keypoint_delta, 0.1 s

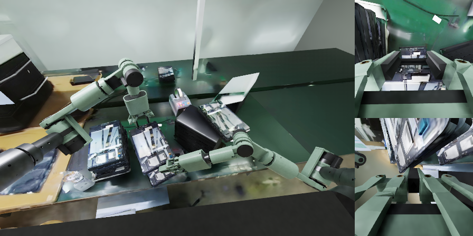R -62 597 241, -87 50 0, 50 87 -2, 0. L -186 587 487, -2 100 3, 88 0 47, 51. Base. Head -6 48. Camera 810, 0 75 67, 100 0 0

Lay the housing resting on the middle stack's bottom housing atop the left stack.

R487465497498495503502503502 L492465502504501498495500496 B500500500
